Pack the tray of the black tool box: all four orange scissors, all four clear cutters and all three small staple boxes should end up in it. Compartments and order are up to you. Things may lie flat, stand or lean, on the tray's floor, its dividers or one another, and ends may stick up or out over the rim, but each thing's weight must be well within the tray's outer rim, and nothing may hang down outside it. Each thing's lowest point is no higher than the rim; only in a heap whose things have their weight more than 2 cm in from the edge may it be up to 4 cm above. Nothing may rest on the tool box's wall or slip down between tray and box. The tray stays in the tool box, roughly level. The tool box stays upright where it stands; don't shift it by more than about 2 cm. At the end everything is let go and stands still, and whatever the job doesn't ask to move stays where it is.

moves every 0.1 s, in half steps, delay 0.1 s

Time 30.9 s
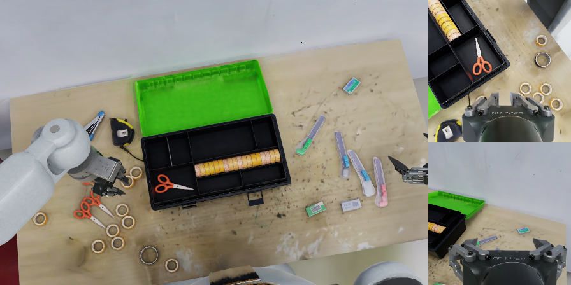C574 R610773327455557569584502554102e611743194 L444802303526596489460500408022e376704240

L433522491499510496500
L433526487497508495500
L435526488497510495500
L431526487496510497500
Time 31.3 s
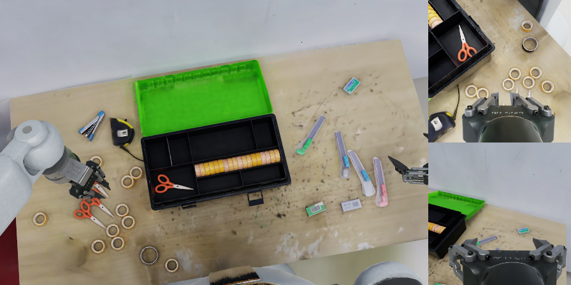C574 R610773327455557569584502554102e611743194 L432806301528595485452500412022e375702236

L433526487496508497500
L433528487496508497500
L435530488498508498500
L441528489498506498500
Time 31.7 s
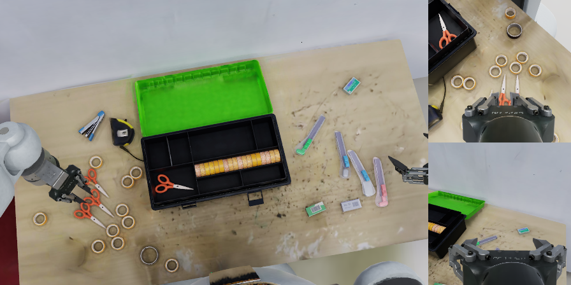C574 R610773327455557569584502554102e611743194 L420810299529594481446500416022e374701235

L461520492
L472522496498500500500
L481524495
L485526494498502498500
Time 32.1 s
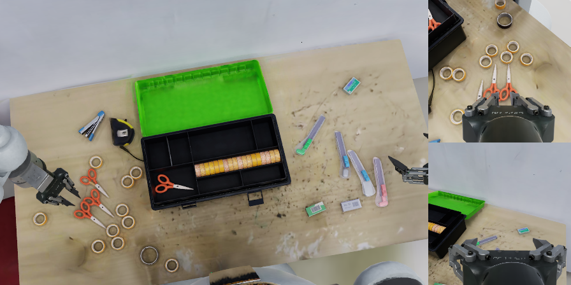C574 R610773327455557569584502554102e611743194 L411815297530593479443500418022e375702234

L488520496
L488518498
L490514496
L492512497
